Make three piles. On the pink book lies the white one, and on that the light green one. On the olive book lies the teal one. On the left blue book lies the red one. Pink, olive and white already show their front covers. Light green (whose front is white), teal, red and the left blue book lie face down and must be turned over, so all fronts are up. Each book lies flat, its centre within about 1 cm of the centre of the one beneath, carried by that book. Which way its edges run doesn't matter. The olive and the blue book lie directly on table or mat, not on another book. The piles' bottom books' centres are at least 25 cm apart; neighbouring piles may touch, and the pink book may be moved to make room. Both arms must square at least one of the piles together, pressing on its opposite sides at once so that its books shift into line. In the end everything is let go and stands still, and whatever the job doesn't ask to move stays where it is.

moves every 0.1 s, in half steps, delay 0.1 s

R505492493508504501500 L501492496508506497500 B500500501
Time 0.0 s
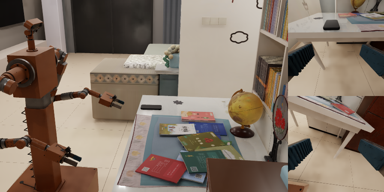C520 R417722601591540488500471404088e271698600 L463716790592537488487500401088e319710811 E500534

R513480490516506502500 L501492490514512498500
R514476486518506500500 L502492488516514498500
R511480491512504498500 L503494492512510496500
R511482491512504500500 L501494492512510498500
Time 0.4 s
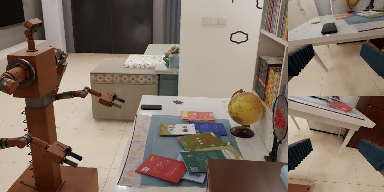C520 R418720598590543489497482402088e274699599 L464713789592535484480510402088e322710818 E500534

R515480488518506502500 L501492490516512498500
R514478486518506500500 L503490490516512496500
R511480491512504498500 L501494492512510498500
R511482491512506500500 L501494492512510498500
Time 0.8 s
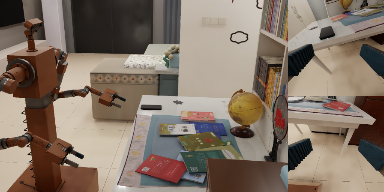C520 R421717595589545491492494400088e278701597 L464710787592534480472521406088e325709825 E500534

R513480488516506502500 L503492490516512496500
R514478486518506500500 L503490490516512496500
R511480491512506500500 L501494494512510498500
R511482491512506500500 L501494492512510498500e521488542
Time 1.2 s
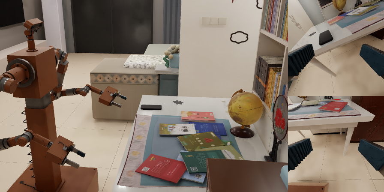C520 R423714592587548492487506401088e283703595 L465707785591533476465532412088e329707833 E500534

R515478488518506500500 L501490490516512498500
R514478486518506500500 L503490490518514498500
R511482491512504500500 L501494492512510496500
R511482491512504500500 L501494494512510496500
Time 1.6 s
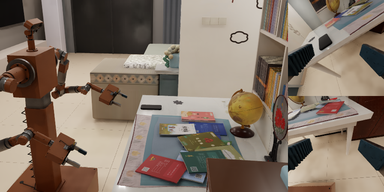C520 R425710589586550494482519403088e289705594 L466704784590534472459543419088e335704842 E500534

R514480486516506500500 L503492492516512498500
R514480484516508502500 L503490490516512498500
R511482491512506500500 L501494492512510498500
R513480490514504498500 L501494494512510496500
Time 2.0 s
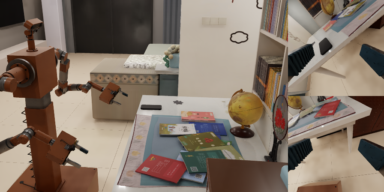C520 R428707586585552496477530407088e296706592 L467702782588534467453552428088e341700850 E500534

R515480488516506500500 L503490492516512496500
R514480484516508502500 L503490490518512498500
R511484491512504500500 L501494492512510498500
R513482488512504500500 L503494494512510496500
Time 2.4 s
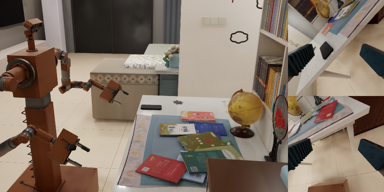C520 R430704583585553498472541413088e302707590 L468699780586535464449561439088e347696856 E500534

R512482486518508502500 L503492492516512496500
R514478486518508500500 L503490490516512498500e543464539
R511482491512504500500 L501492494512508498500e534470530
R511484489512504500500 L503492494514510496500
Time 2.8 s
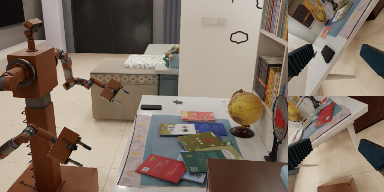C520 R432701580584555501467551420088e309708588 L468696778584537460447568450088e355690863 E500534

R514482486516506500500 L503492492516512496500
R516480486516508502500 L503490492516512496500
R511482491512506500500 L501492494512510498500
R511482489512506500500 L503492494514510498500
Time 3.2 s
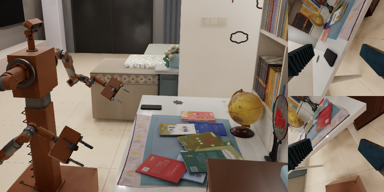C520 R435698576583556504463560429088e316708586 L469693776582538457445575463088e362684868 E500534

R512482486516506502500 L505490491516512496500
R516478484518506500500 L505488491516512496500
R513484488512506500500 L503492496514508496500
R511486491512506500500 L503492494514510496500e533464518
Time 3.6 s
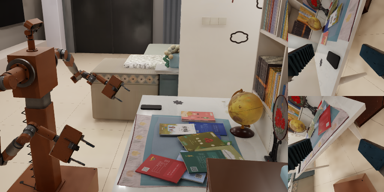C520 R437694573582556507459568439088e322707584 L470691774579541454445580476088e369676873 E500534

R512482486516506502500 L503492492516512498500e539452521
R514480484518506502500 L503490494516512496500
R513482488512506500500 L503492494512510497500
R511484489512506500500 L503492494514510498500
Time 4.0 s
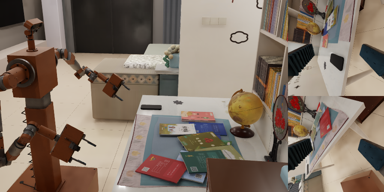C520 R440691570582557510455574450088e329706582 L471688772576543452446584490088e377668876 E500534

R512482486516506500500 L503490492516512498500
R514482484516508502500 L505488491516512496500
R513486488512506502500 L505490493512508497500
R513484490512504500500 L503490494512510497500
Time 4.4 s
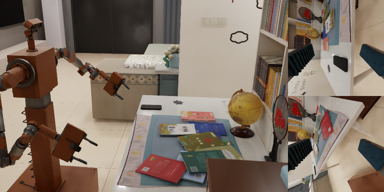C520 R442688567581557513451579462088e334704580 L471685770573547450448585504088e383661878 E500534

R512482486516506500500 L503490492516512496500e529464504
R514480484518508502500 L505488493518512496500
R511484489512506500500 L505490493512510497500
R513484488512506500500 L505490493512510497500
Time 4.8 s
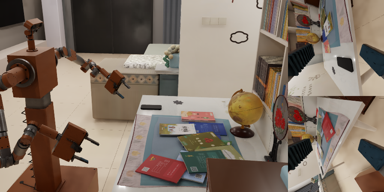C520 R444685564582556516449582474088e340703578 L472682768570550449452586518088e389654878 E500534

R514484486516506502500 L503490492516512496500e521492491
R514480484518506502500 L505486491518512496500e521498487
R511484489512506500500 L503492492512508499500
R506492497 L503496496
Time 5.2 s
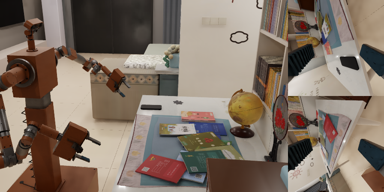C520 R447682560581555519447584487088e345701577 L473680767568554449457584531088e393651877 E500534

hold
L498506500
L498506500
L498506500
hold
E500592
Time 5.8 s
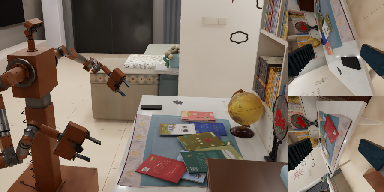C520 R447681560582554519447584488088e346700576 L473679767567554449457584532088e394651877 E500536

E500592
E500546
E500509
hold
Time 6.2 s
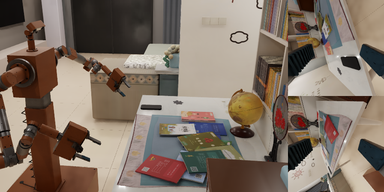C520 R447681560582554519447584488088e346700576 L473679767567554449457584532088e394651877 E500552

hold
B505500500
B510499500
B515499500
B518499500
B519499500
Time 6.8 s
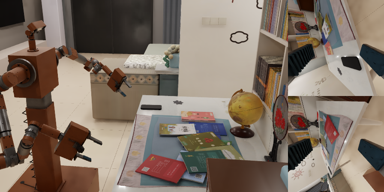C520 R449681560582554519447584488088e348700576 L475680767567554449457584533088e396651877 E500552

B519499500
B519499500
B519499500
B519499500
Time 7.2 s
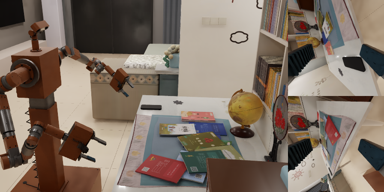C520 R454681559582554519447584488088e353700576 L480680766567554449457584533088e401651876 E500552

B519499500
B519499500
B519499500
B519499500
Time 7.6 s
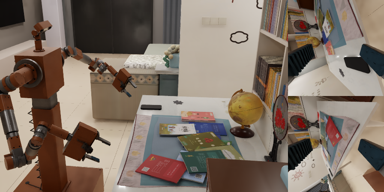C520 R459681558582554519447584488088e358700575 L485680765567554449457584533088e406651875 E500552

B519499500
B519499500
B519499500
B519499500
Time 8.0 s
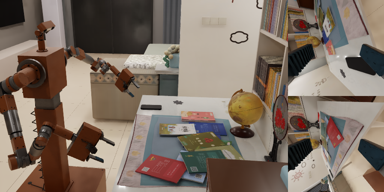C520 R464681558582554519447584488088e363700574 L490680765567554449457584533088e410651875 E500552

B519499500
B518499500
B518499500
B518499500
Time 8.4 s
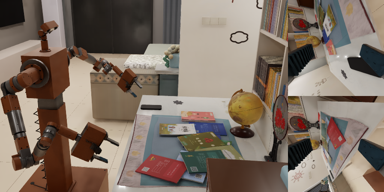C520 R468681557582554519447584488088e367700574 L495680764567554449457584533088e415651874 E500552

B519498500
B519498500
B519498500
B519499500
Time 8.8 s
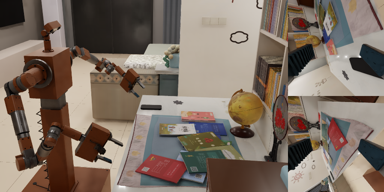C520 R473681556582554519447584488088e372700573 L499680763567554449457584533088e420651873 E500552

B519499500
B519499500
B519499500
B519499500
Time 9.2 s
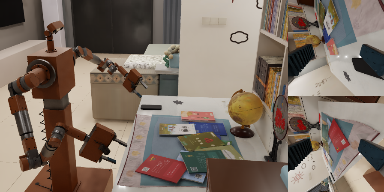C520 R478681555582554519447584488088e377700572 L504680763567554449457584533088e425651872 E500552

B519499500
B519499500
B519499500
B519499500
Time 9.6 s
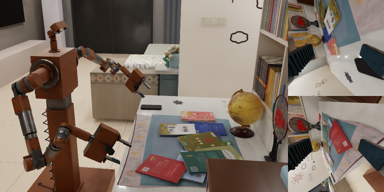C520 R483681555582554519447584488088e382700571 L509680762567554449457584533088e430651872 E500552

B519499500
B519499500
B519499500
B519499500
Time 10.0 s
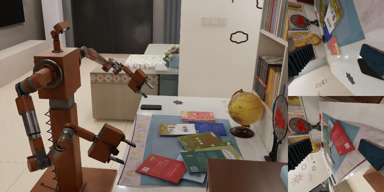C520 R488681554582554519447584488088e387700571 L514680761567554449457584533088e435651871 E500552

B519499500
B519499500
B518498500
B518498500
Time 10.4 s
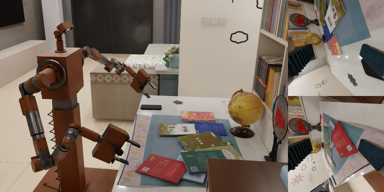C520 R493681553582554519447584488088e391700570 L519680761567554449457584533088e439651870 E500552

B518498500
B519499500
B519499500
B519499500
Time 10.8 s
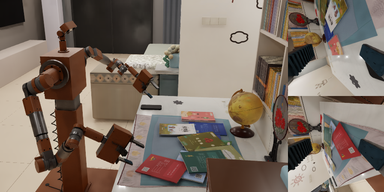C520 R497681553582554519447584488088e396700569 L523680760567554449457584533088e444651869 E500552

B519499500
B519499500
B519499500
B519499500
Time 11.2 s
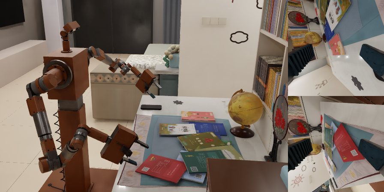C520 R502681552582554519447584488088e401700568 L528680759567554449457584533088e449651869 E500552

B519499500
B519499500
B519499500
B519499500
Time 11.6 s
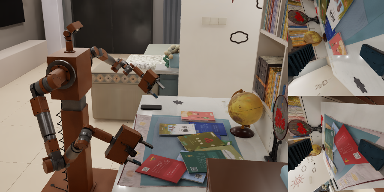C520 R507681551582554519447584488088e406700568 L533680758567554449457584533088e454651868 E500552

B519499500
B519499500
B519499500
B519499500
